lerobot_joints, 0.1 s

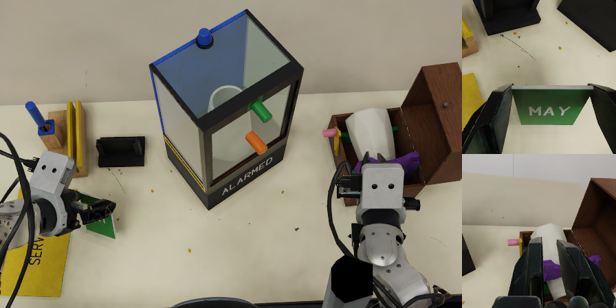R joints -19 -31 -24 -51 53 75 -32, 316 -232 176, 95 -15 -26, -12 -98 15, 11. L joints -35 68 -4 -3 -75 75 -12, 307 187 83, 48 -49 -73, -41 -86 31, 59. Camera -9 2 875, 44 -4 -90, -5 -100 1
{"right_j1.pos": -18.5, "right_j2.pos": -31.1, "right_j3.pos": -23.5, "right_j4.pos": -50.9, "right_j5.pos": 53.0, "right_j6.pos": 74.8, "right_j7.pos": -31.8, "right_grip.pos": 14, "left_j1.pos": -35.4, "left_j2.pos": 67.5, "left_j3.pos": -3.8, "left_j4.pos": -2.9, "left_j5.pos": -74.7, "left_j6.pos": 74.5, "left_j7.pos": -12.2, "left_grip.pos": 73}

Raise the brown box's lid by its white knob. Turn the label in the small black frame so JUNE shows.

{"right_j1.pos": -21.9, "right_j2.pos": -32.5, "right_j3.pos": -19.9, "right_j4.pos": -52.1, "right_j5.pos": 65.2, "right_j6.pos": 77.7, "right_j7.pos": -37.5, "right_grip.pos": 30, "left_j1.pos": -35.4, "left_j2.pos": 67.5, "left_j3.pos": -3.8, "left_j4.pos": -2.9, "left_j5.pos": -74.7, "left_j6.pos": 74.5, "left_j7.pos": -12.2, "left_grip.pos": 22}
